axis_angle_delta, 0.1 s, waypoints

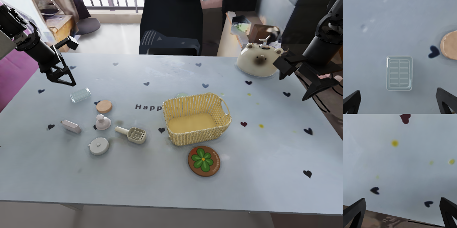R 527 -294 162, 0 0 -100, 96 28 0, 89. L 646 430 102, 17 -25 -95, -83 -56 0, 89. Base. Head 0 51. Camera 159 62 492, 63 0 -78, 0 -100 0

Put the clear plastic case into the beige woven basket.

right position: 0.1 0.0 0.0; rotation: 0.50 0.43 -0.75 0.7
left position: 0.1 0.0 -1.3; rotation: 0.86 0.19 0.48 0.1
base: 0.0 0.0 0.0
head: 0.0 -0.8
